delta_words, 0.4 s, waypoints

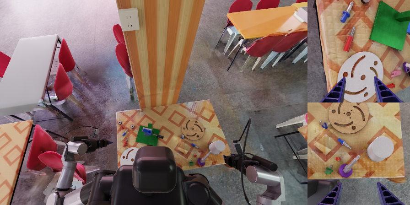R 449 933 129, -7 87 49, 99 0 14, 49. L -360 1082 238, 42 84 33, 87 -47 10, 42. Camera 1314, -2 88 48, 100 2 0

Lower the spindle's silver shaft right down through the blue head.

R right 44 down 96 near 5 tipaway 9 cw 25 tipright 2 close 1 L right 44 down 127 away 3 tipaway 11 cw 14 tipleft 16 open 1
